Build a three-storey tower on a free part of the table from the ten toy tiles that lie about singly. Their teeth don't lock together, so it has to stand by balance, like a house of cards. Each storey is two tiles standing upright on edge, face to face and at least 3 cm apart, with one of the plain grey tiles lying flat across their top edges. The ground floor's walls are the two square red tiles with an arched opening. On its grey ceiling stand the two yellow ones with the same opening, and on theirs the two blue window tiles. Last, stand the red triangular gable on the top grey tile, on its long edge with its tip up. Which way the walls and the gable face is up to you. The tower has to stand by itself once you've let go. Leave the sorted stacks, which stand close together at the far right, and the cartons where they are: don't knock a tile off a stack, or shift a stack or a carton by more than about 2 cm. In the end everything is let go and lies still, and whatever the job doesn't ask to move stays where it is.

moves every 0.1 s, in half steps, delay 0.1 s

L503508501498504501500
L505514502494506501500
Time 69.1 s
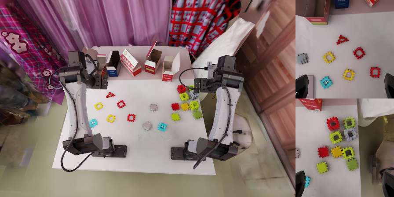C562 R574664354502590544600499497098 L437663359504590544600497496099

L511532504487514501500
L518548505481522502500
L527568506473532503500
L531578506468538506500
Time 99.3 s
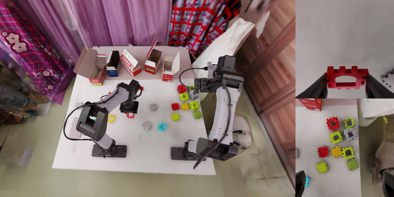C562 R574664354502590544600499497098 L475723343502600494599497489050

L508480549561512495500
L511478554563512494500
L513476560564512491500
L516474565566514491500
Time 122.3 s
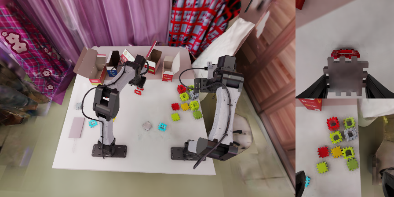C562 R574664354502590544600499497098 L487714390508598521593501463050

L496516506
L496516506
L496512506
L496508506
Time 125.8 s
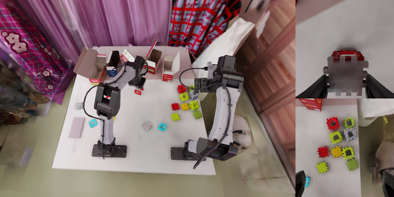C562 R574664354502590544600499497098 L486718390507598517592500462050

L496518491495500502500
L495520489493500503500
L495520489493500503500
L495516489495500502500
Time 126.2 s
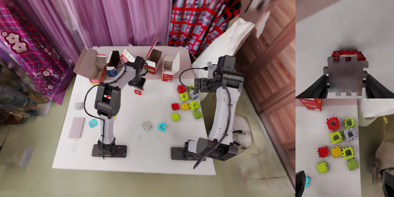C562 R574664354502590544600499497098 L486719390507598516592500462050

L495510489
L495508489
L496508491
L496508491
L496508491
L496508491
L496508491
L496508491
L496508491
L496508491
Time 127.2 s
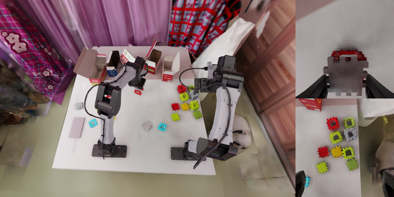C562 R574664354502590544600499497098 L486720390506599515592500462050

L498504495
L498502496
hold
hold
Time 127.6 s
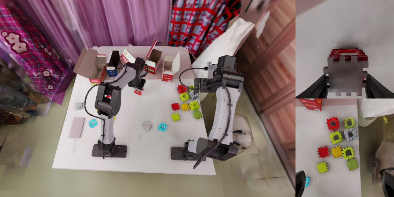C562 R574664354502590544600499497098 L485721389506599514592500462050

L499500498500500500520
L499500498500500500520
L499498498500500500512
hold
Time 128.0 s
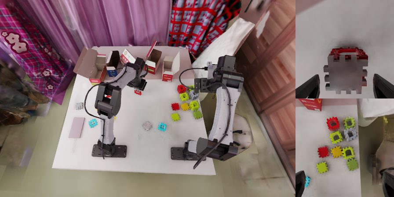C562 R574664354502590544600499497098 L485721389506599514592500462070

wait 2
L500490500
L499484498
L498470496
L495454493
L484442483498500501500
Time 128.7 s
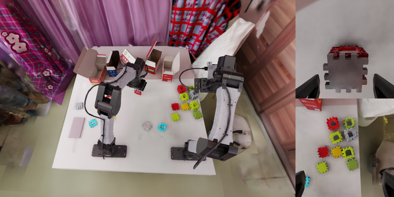C562 R574664354502590544600499497098 L485721388505599512592500462070

L474432472498500501500
L457440453495500502500
L446448438491500504500
L448464438489500505500
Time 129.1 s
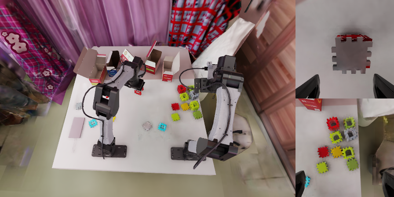C562 R574664354502590544600499497098 L481716384504600509593500463070

L448482431485502505500
L446490428483502505500
L441492421483502505500
L458486444491502504500
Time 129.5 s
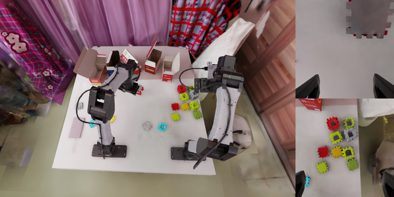C562 R574664354502590544600499497098 L472716374500600500593500463070

L459484446491504504500
L455488443489504505500
L442492427485502506500
L455488443490502507500
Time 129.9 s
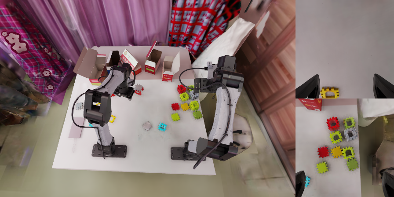C562 R574664354502590544600499497098 L464717366498600493593499463070

L455486443490504507500
L452490440488504508500
L439494426484502509500
L453490442488502508500
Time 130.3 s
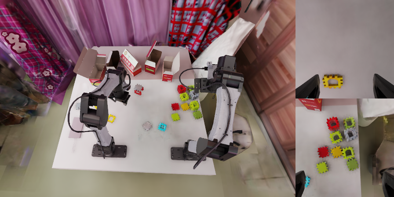C562 R574664354502590544600499497098 L457718357497599485593498464070

L453492444488504508500
L452496440488504508500
L446500432484504509500
L451504439487504510500
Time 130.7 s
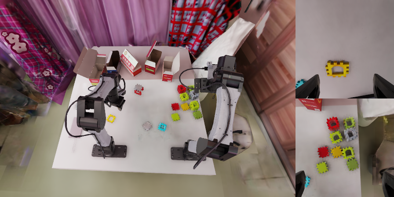C562 R574664354502590544600499497098 L450720349495597478594497465070

L462506453491506509500
L468510462492506508500
L476506476496504506500
L482506488
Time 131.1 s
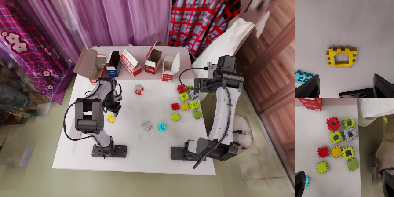C562 R574664354502590544600499497098 L444723341492595471593497464070

L489506494
L489508496
L492508497
L493504499
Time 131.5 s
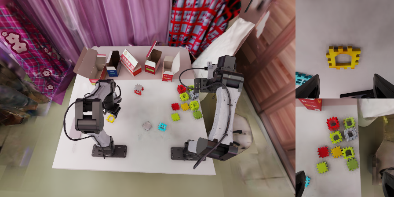C562 R574664354502590544600499497098 L443725340491595470593497464070

L494506501
L493508499
L493504499
L495500498
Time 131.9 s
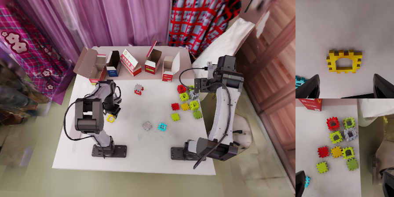C562 R574664354502590544600499497098 L443727340491595472593498463070

L495496498
L495496498
L496496495
L496496495
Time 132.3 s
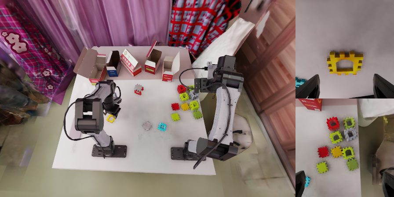C562 R574664354502590544600499497098 L443727340491596472593498463070

L496496495
L496496495
L496496495
L496496495
L496496495
L498496495
L498496495
L499496494
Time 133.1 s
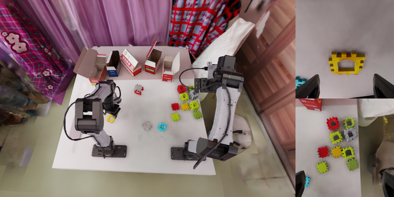C562 R574664354502590544600499497098 L442727340490596473593499463070

L500496496
L500496496
L500496496
L500496496
L500496496
L500496496
L500496496
L500496496
L501496497
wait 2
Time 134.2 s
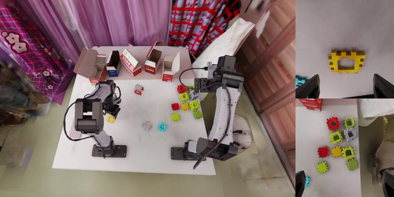C562 R574664354502590544600499497098 L442727340490595472593499463070

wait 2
L499504503
L499510503
L499516503
L500522504502500499500
L500522509
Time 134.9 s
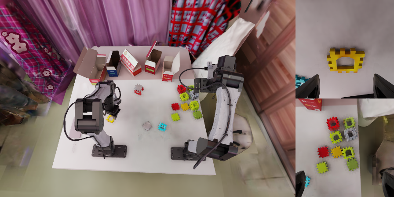C562 R574664354502590544600499497098 L442728339490595471593499463070

L500524511
L501526513504500500500
L500526511
L500526511
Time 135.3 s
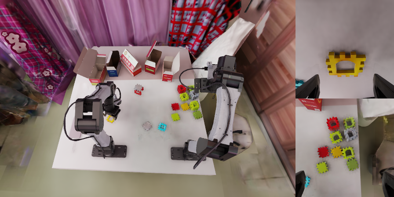C562 R574664354502590544600499497098 L442729339490596472593499463070

L500528511
L500528509
L500528509
L500524509
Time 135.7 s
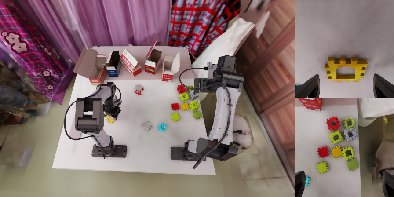C562 R574664354502590544600499497098 L442732339490596473593500463070

L500524509
L499524507
L499526507
L501526506
